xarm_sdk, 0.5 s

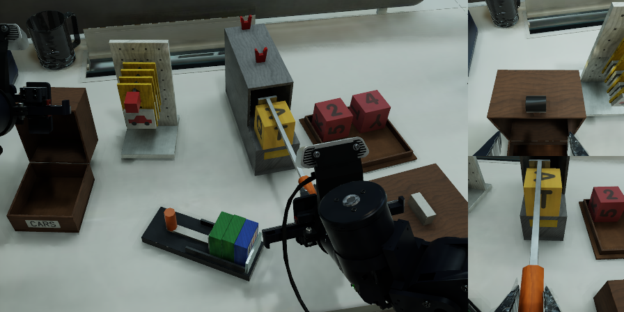R 327 -98 120, 90 10 -42, 11 -99 0, 15. L 481 258 183, 80 -15 -58, -18 -98 1, 45. Camera -37 54 602, 67 -10 -73, -14 -99 0
right.set_servo_cartesian([327.5, -98.0, 119.8, -179.4, -65.2, 5.6])
right.set_gripper_position(142)
left.set_servo_cartesian([481.2, 258.2, 183.1, 179.2, -54.7, -9.6])
left.set_gripper_position(434)

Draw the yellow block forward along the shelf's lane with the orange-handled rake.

right.set_servo_cartesian([326.3, -100.9, 118.1, -179.0, -64.7, 4.3])
right.set_gripper_position(0)
left.set_servo_cartesian([481.2, 258.3, 183.0, 179.2, -54.8, -9.6])
